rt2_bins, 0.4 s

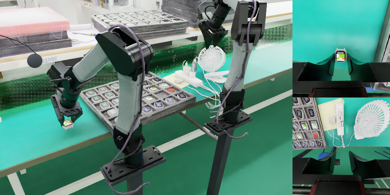R 284 -361 242, 42 1 -91, 0 -100 -1, 47. L 296 369 48, 55 17 -82, 10 -99 -14, 39. Camera -495 484 584, 74 -45 -50, -52 -85 0

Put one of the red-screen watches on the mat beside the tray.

0 128 128 128 128 128 128 119 128 128 128 128 128 129 176
